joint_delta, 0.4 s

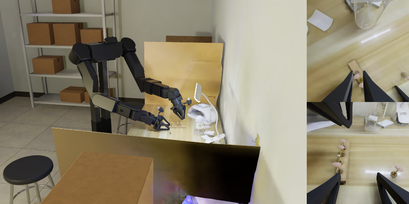R joints -40 -2 37 -41 -18 16 8, 615 74 18, 68 63 -38, 68 -73 0, 60. L joints 50 7 -4 42 -3 20 -67, 663 157 73, 43 10 -90, 23 -97 0, 17. Camera 1806 -1099 797, -71 62 -34, 66 75 0

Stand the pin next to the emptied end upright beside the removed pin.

R503500501498499497508501 L470499501496508498539499
